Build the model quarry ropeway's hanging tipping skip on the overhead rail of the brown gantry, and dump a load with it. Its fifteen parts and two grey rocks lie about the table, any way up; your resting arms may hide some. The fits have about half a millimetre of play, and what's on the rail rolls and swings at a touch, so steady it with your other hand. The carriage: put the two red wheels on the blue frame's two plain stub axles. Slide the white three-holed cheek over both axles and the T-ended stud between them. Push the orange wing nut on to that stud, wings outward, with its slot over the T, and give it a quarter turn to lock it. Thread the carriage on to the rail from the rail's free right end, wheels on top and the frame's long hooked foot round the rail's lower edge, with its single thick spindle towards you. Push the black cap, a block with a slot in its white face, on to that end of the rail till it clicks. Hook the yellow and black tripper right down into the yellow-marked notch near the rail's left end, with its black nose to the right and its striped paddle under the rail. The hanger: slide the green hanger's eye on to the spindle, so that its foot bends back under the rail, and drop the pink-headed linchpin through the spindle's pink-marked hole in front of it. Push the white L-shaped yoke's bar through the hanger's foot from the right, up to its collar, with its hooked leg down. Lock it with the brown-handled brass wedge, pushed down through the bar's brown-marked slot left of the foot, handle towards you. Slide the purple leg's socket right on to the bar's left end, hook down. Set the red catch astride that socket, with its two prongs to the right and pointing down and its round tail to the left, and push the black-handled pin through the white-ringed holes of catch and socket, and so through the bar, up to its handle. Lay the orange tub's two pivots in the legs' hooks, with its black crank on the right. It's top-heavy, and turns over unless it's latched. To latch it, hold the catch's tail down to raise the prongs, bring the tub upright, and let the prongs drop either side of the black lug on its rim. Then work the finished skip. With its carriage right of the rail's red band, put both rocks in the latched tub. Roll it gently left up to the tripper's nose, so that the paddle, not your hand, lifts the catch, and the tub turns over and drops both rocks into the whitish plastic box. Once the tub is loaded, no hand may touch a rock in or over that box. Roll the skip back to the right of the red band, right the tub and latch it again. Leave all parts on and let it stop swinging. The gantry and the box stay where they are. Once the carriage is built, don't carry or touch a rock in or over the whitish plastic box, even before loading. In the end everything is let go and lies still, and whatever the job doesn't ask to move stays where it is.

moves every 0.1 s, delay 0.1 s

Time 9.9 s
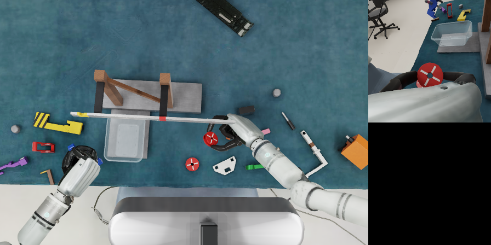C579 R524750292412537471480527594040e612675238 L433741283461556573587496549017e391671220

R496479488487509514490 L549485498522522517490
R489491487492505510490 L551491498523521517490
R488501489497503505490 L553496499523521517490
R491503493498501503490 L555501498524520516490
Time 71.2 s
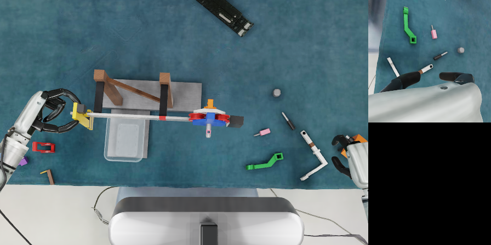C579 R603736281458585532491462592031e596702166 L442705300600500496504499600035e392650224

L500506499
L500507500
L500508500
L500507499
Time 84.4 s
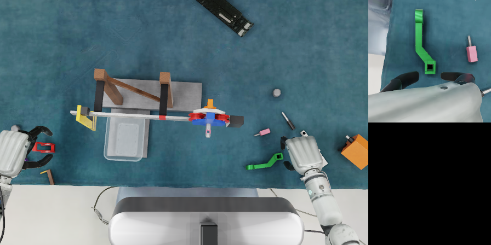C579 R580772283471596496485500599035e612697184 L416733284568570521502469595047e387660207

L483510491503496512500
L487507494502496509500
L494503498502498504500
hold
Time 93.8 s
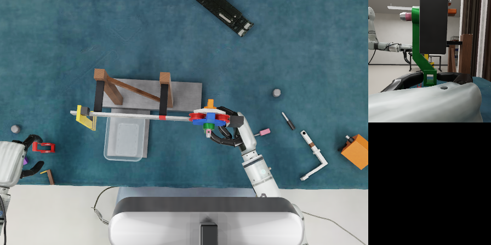C579 R519731298403474505506497600020e585720192 L410737281554579528502465594047e387663203

hold
hold
R500500500500500500523
R500500500500500500523
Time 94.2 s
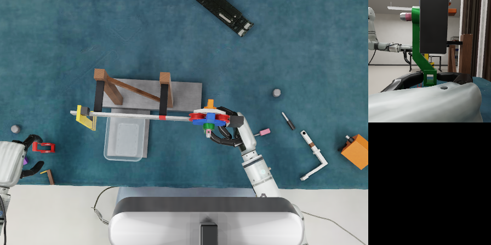C579 R519731298404474505506497600020e586720192 L410737281554579528502465594047e387663203

R500500500500500500511
R500500500500500500505
hold
hold
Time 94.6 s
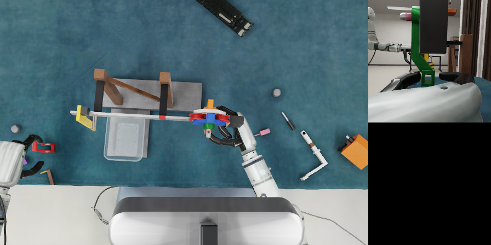C579 R519731298404474505506497600030e586719192 L410737281554579528502465594047e387663203

hold
R513504500
R527508499500500498500
R537521502501498483500
R539528504503495471500
R541532505505494464500
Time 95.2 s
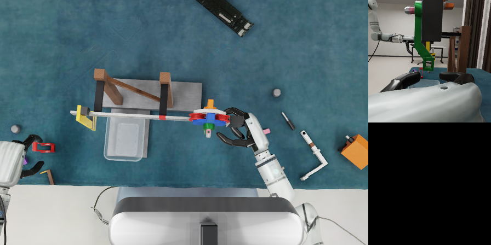C579 R529736298401488502503495600030e595715194 L410737281554579528502465594047e387663203

R541533505505494462500
R541533506504494462500
R541532506504493462500
R541532506505493463500
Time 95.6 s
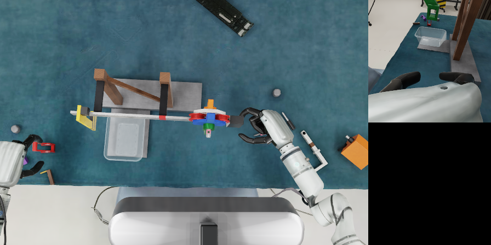C579 R545750300409542494489491599030e608705199 L410737281554579528502465594047e387663203

R540533506505494462500
R537532505504494465500
R534529504503495467500
R530525504503496472500
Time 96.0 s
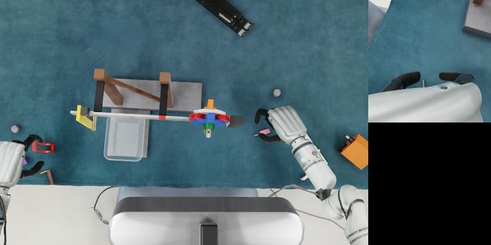C579 R561764302444582491475494597030e613700204 L410737281554579528502465594047e387663203

R524521503502496477500
R518516502502497483500
R514512501501498487500
R507506501500500494500
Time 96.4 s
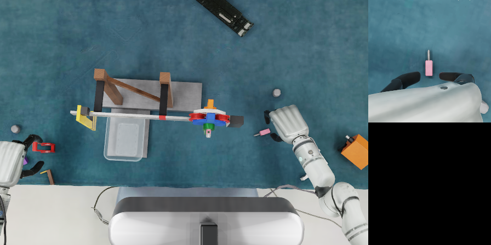C579 R570771303472596492469499595031e613699206 L410737281554579528502465594047e387663203

R502502500
hold
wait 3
R499506500
R498513500500499500500
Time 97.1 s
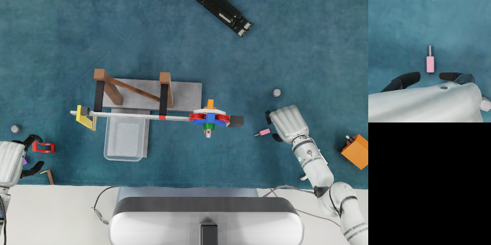C579 R571773303476597492469500595031e613700206 L410737281554579528502465594047e387663203

R497516499
R498516499500499500500
R497513500
R498511500
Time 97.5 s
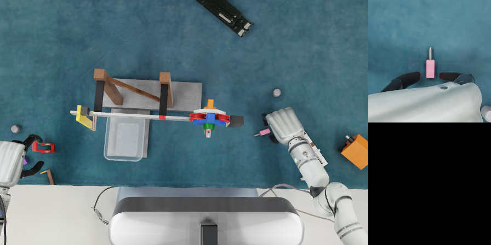C579 R570779302476597491467500594031e609704206 L410737281554579528502465594047e387663203

R499507500500499500477
R500504500500499500477
R501502501500500500480
R500501501500500500490
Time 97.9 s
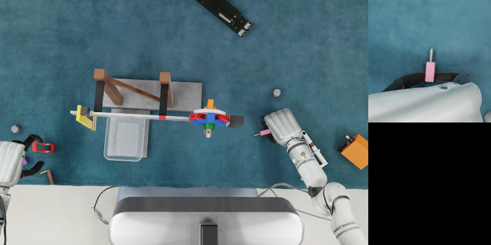C579 R570781302476597491466500594014e608705206 L410737281554579528502465594047e387663203

R501500500500500500492
R501500500500500500492
R501500500500500500492
R501493500
R501485500
R500480500
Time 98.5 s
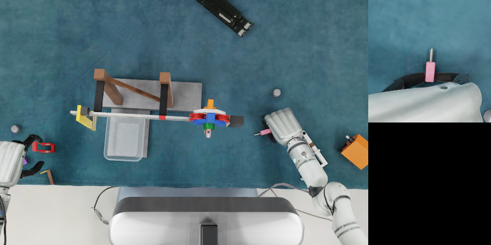C579 R570779302476597491466500594013e609704206 L410737281554579528502465594048e387663203

R499479500
R499487500
R499496500
hold
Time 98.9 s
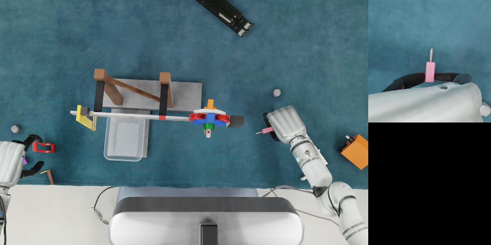C579 R570773303476597491466500594013e613700207 L410737281554579528502465594048e387663203

hold
hold
R495495497496504504492 L511500496498502496472
R490489494492508508492 L522499493495505491472
R484482489486513512492 L537498490492508485489
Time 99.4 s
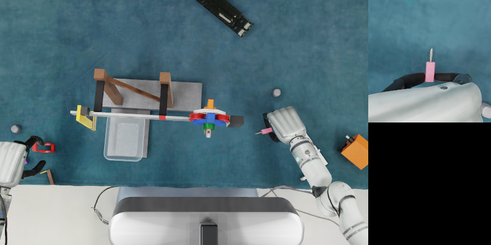C579 R569772302471595488471503596013e614697208 L413737280558577525502467594031e387662204

R480479485482518515492 L545498489490510482500
R477477481480520513492 L553499489488511479500
R474478479479521513492 L555500490487511478500
R472480478479522511492 L557502491486511479500
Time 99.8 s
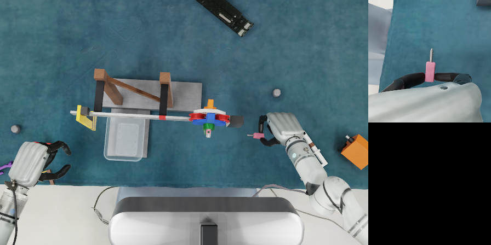C579 R560764295447581476495525597013e617688218 L432735276581559505507481598024e388661209

R471481478479522509492e490488535 L558503493485511479500
R468483476479521505492e483492542 L558504496483511479500
R469485475480520502492 L558506498481511481500
R468487476483519500492 L557509501479509483500
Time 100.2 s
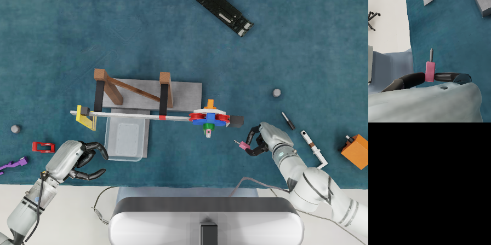C579 R548757285429565475521554581013e612684232 L456736273594529482519501598024e390665219

R468488477485517498492 L556511504478507483500
R471489479488513496492 L556513505477506484500
R475491482491511495492 L555515505476505486500
R482493487494509496492 L555516504474503487500
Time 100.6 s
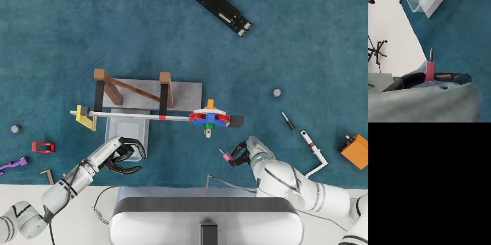C579 R536753276425563480541568561013e598686247 L479740275595495469531526591024e397672233

R486494490496506497492 L555517504473502487500
R493496495499503498492 L555516503474501487500
R497498498 L555516501475500488500
Re501493503 L550515499476500489500
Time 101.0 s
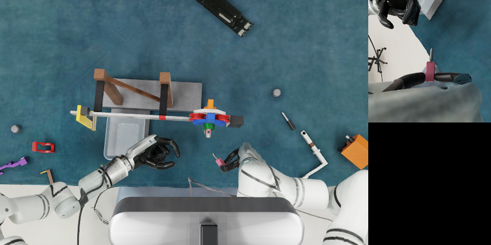C579 R531751273426565483548569555013e589686253 L501747277591465476540553575024e410682245

Re502492503 L545513498478500490500
L537511496483500492500
L531510494487501493500
L523508496490501495500
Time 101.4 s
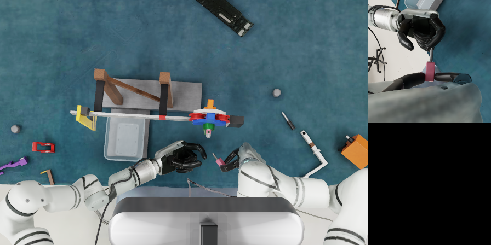C579 R531751273426565484548569555013e589685254 L518751277584447491548566558024e422690250

L518505496493501496500
L509502498496500498500
L503501498
hold
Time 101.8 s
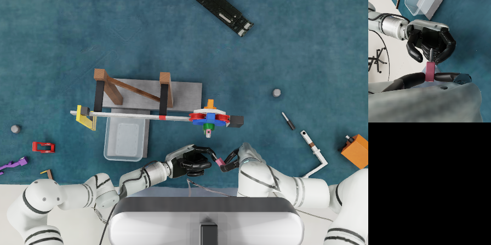C579 R531751273426565484548569555013e589684254 L523753276582443496551569551024e428693251

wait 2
L505496500
L509493500
L511491500
L509493501
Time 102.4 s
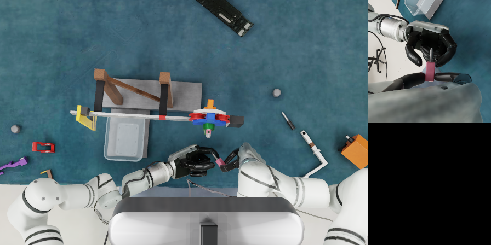C579 R531751273426565484548569555013e589684254 L526752276582443496551569551024e428693251

L505495501500499500478
L501498501500499500478
L499499500500500500492
L499500500500500500492
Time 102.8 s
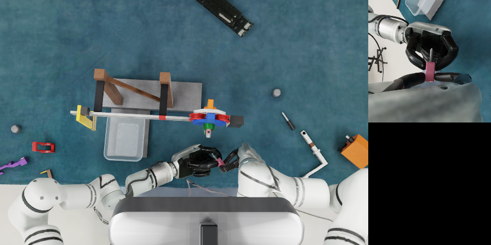C579 R531751273425564483547569555013e589684254 L528750276582443496551569552013e428692252

L500500500500500499492
L500499500
hold
hold
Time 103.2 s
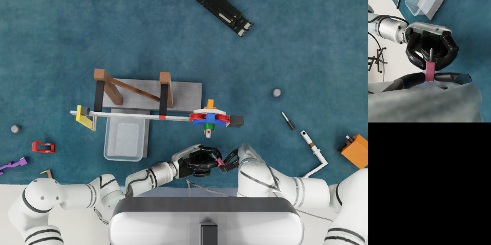C579 R531750273425564483547569555013e589684254 L528750276582442496551569552013e428692252

hold
R501501501500500500523
R501501501500500500523
R501501501500500500513
R498500499499500501505
R498500499
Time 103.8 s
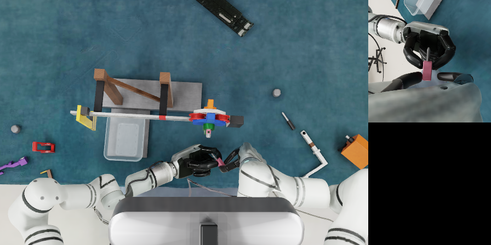C579 R532751273426565484548569555024e589684254 L528750276581442496551569552013e428692252

R498499500
R498499500
R508491503
R519484506500499501500
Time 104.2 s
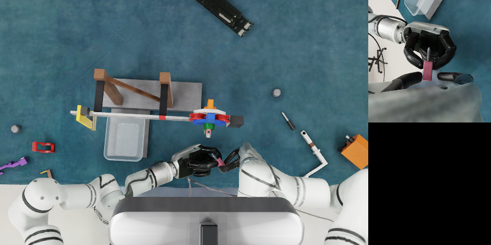C579 R532750273425564483547569554024e591684252 L528750276581442496551569552013e428692252

R524486524505494508500
R523493538508490514500
R528492546515489514500 L503490500497499496493
R532490547521489512500 L506479500493498491493
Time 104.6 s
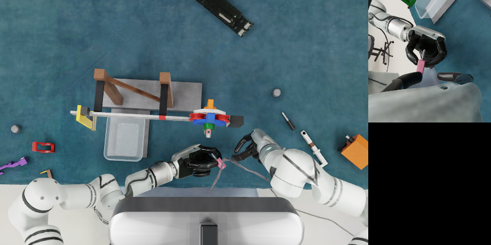C579 R540746283421557477530569566024e605681242 L528749276581441497552569551013e428692252

R539489538525488507500 L507463499488497483493
R544489531527489503500 L506454498485497478493
R547491518527490498500 L504449497482497476493
R549492510527491495500 L501449499479497475493
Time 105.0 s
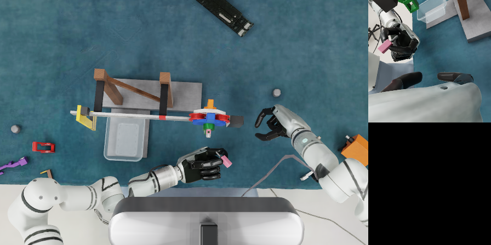C579 R556742297422559481511542590024e619683219 L530734276563424515566563540013e428692252

R549494499526492492500 L497450501478497475493
R550495493526493490500 L494452502477497475493
R549497485524494488500e497496440 L491454505476498474493
R548497480523496487500e490499445 L489456506475499474493
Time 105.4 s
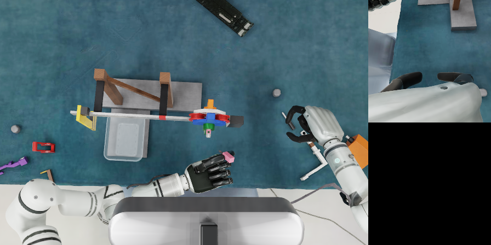C579 R577739297433574498501504600024e622683194 L529715277532418547585546523013e426692251

R545496476522497487500 L487459509476501474493
R541495476520499489500 L485463512476503474493
R534496477516500489500e478513464 L485471515480505478493
R528497479514500490500e477516470 L486477515484507481493
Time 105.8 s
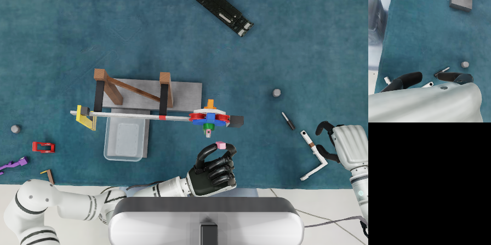C579 R594738288448583519494475597025e616683175 L523700282505435576598518508013e425691251

R522497485511500491500 L488488515490508487493
R516497489508501495500 L490494513495508491493
R508498494504501497500 L494504509498506496493
R503500498 L497509504499504498493
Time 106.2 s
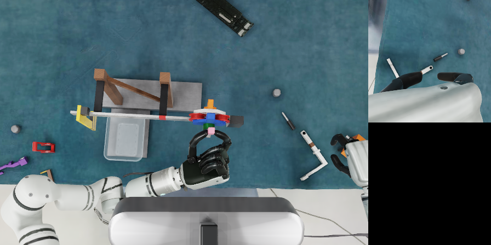C579 R602737282458585531491462592025e610687167 L518696288503447585600500496013e426688253

L500507500
L501501498
L501499498
hold
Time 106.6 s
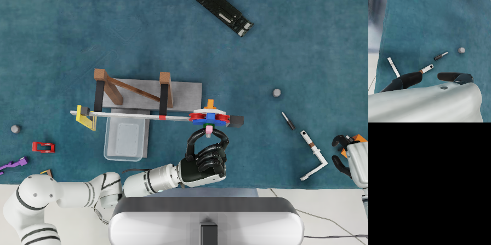C579 R603737282458585531491462592025e610688167 L518698289505448585600499494013e427688253

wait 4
L501500499498500500493
L501499499497501500493
hold
L500503501
L501506500
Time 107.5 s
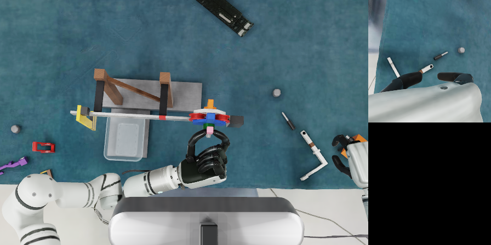C579 R603737282458585531491462592025e610688167 L518698288505449586600499493013e427688254

L501507500
L500506500
L500505501
L500505501
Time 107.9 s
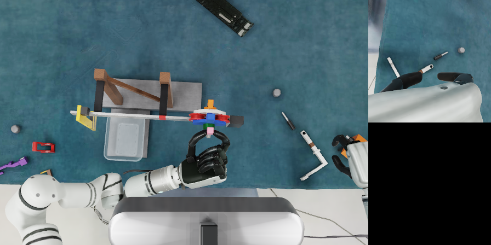C579 R603737282458585531491462592025e610688167 L518699288505449586600498493013e428689253

L500505501
L500505501
L500505501
L500505501
L500505501
L500505501
L500505501
L500505501
L500505501
L500505501
L500505501
L500502500
L500499500
L500497500
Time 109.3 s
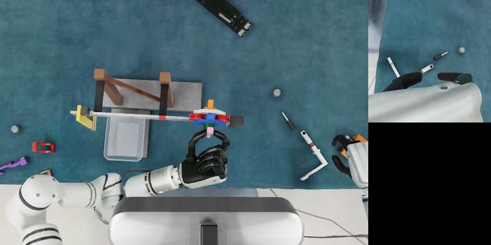C579 R603737282458585531491462592025e610688167 L518699288505449586600498493013e428689253

L500495500
L500495500
L499496501
L499496501
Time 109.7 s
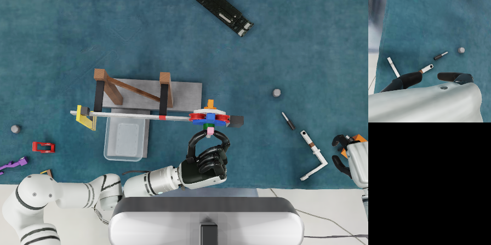C579 R603737282458585531491462592025e610688167 L518699288506451587600499493013e427688254

L500496500
L500496500
L500496500
L500497500
L500498500
hold
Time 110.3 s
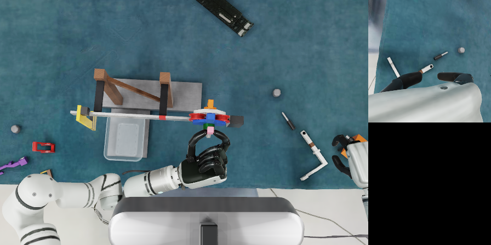C579 R603737282458585531491462592025e610688167 L518698288506450586600499493013e427688254

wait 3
L499500500499500500493
L498500500
L499504500
L499507500
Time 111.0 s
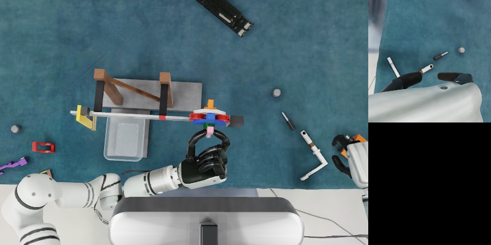C579 R603737282458585531491462592025e610688167 L518698288506450587600499493013e427688254

L499508500
L500507500
L500506500
L500506500
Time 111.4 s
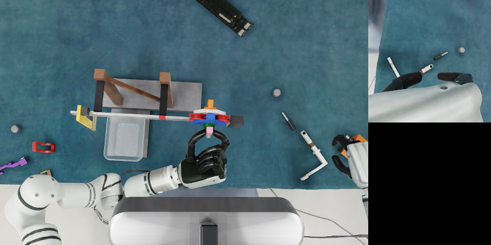C579 R603737282458585531491462592025e610688167 L518699288505450586600498493013e427689253

L500506500
L500506500
L500506500
L500505500
L500505500
L500505500
L500505500
L500505500
L500505500
L500505500
L501505500
L500503500
L500500500
L500498500
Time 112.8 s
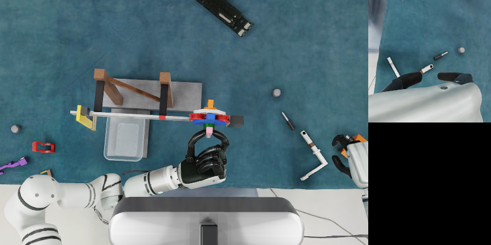C579 R603737282458585531491462592025e610688167 L518699288505450587600498493013e427689253

L500495500
L500496500
L500496500
L500496500
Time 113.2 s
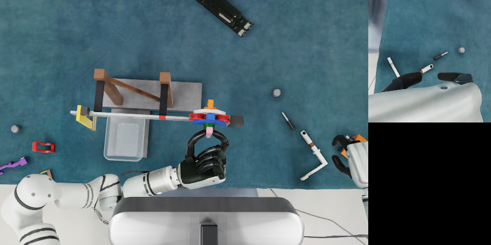C579 R603737282458585531491462592025e610688167 L518699288506451587600499493013e426688253

L500496500
L500496500
L500496500
L500497500
hold
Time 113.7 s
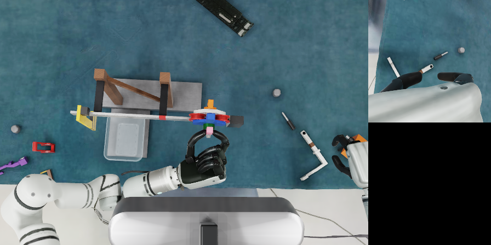C579 R603737282458585531491462592025e610688167 L518698288506451587600499493013e426687254

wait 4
L500500500
L501501501499500501493
L501503501
L500506500
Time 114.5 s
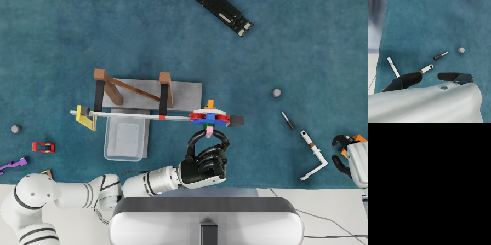C579 R603737282458585531491462592025e610688167 L518698288506451587600499493013e426687254

L500508500
L500508499
L500506500
L500506500
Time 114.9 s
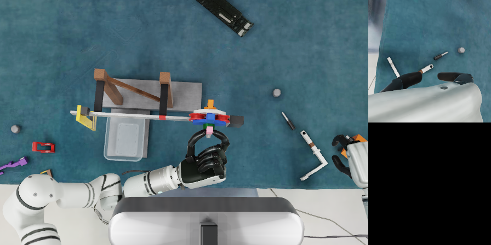C579 R603737282458585531491462592025e610688167 L518699288505451587600498493013e427688253

L500506500
L500506500
L500506500
L500506500
L500506500
L500505500
L500505500
L501506500
L501506500
L501505500
L501505500
L500503500
L500500500
L501498500
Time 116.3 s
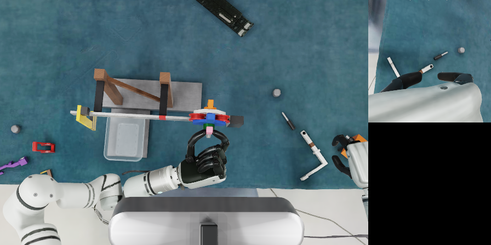C579 R603736282458585531491462592025e610688167 L518699288506451587600498493013e427688253

L501495500
L500496500
L500496500
L500497500
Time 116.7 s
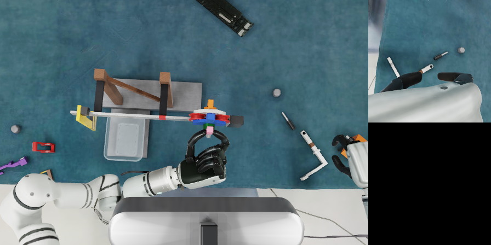C579 R603736282458585531491462592025e610688167 L518699288506452588600500493013e426687254

L500497500
L500497500
L500497500
L500497500
L500497500
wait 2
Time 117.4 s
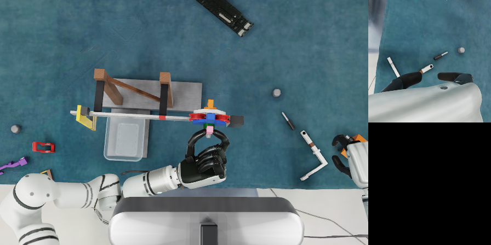C579 R603736282458585531491462592025e610688167 L518698289506452587600500493013e426687254

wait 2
L501500498500501499493
L502500497
L502504498
L501506499
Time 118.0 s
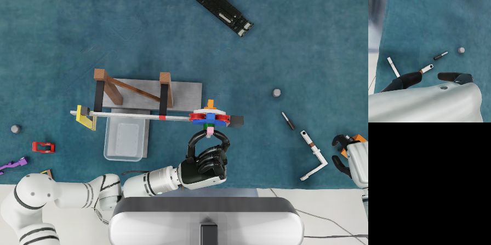C579 R603736282458585531491462592025e610688167 L518698288506451587600499492013e426687254

L500508500
L500508500
L500506500
L500505500
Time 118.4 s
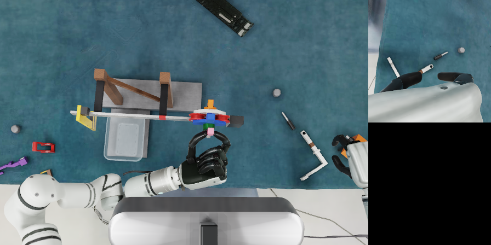C579 R603736282458585531491462592026e610688167 L518699288506451587600498492013e427689253

L499505501
L499505501
L499505501
L499505501
L499505501
L499505501
L499505501
L499505501
L499505501
L499505501
L499505501
L499502501
L499500501
L499497501
